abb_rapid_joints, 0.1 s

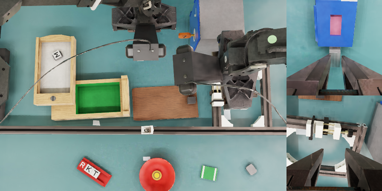R joints 1 -6 26 0 69 -3, -5 -154 142, 1 1 -100, 100 6 1, 28. L joints 18 31 -1 -1 59 107, 147 23 35, 1 -1 -100, -3 100 -1, 13. Camera -162 14 804, 18 1 -98, 1 -100 -1
T_ROB_R: MoveAbsJ [0.8,-5.6,26.4,0.3,68.5,-3.0], vmax, fine, tool0;
T_ROB_R: g_MoveTo 28.2;
T_ROB_L: MoveAbsJ [18.0,31.0,-0.7,-0.6,59.3,107.0], vmax, fine, tool0;
T_ROB_L: g_MoveTo 13.3;

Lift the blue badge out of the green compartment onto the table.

T_ROB_R: g_MoveTo 28.3;
T_ROB_L: MoveAbsJ [17.9,32.0,0.5,-0.6,58.0,106.2], vmax, fine, tool0;
T_ROB_L: g_MoveTo 0.0;
